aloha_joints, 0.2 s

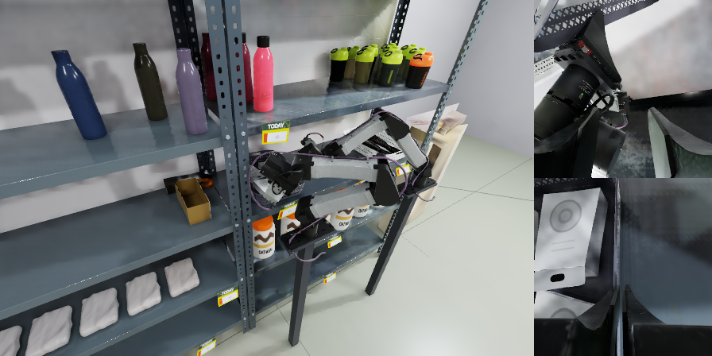R joints 69 134 96 -7 59 56, 319 161 57, 93 4 -36, -6 -96 -26, 4. L joints 45 33 26 -55 56 -88, 194 275 161, 77 -40 -49, 63 60 50, 45. Camera -483 745 699, 72 -39 -58, -48 -88 0
[0.782, 0.570, 0.452, -0.954, 0.978, -1.537, 0.51, 1.212, 2.333, 1.683, -0.123, 1.031, 0.977, 0.04]

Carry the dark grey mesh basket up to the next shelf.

[0.707, 0.494, 0.375, -0.730, 1.019, -1.569, 0.50, 1.157, 2.144, 1.336, 0.118, 0.920, 0.823, 0.00]
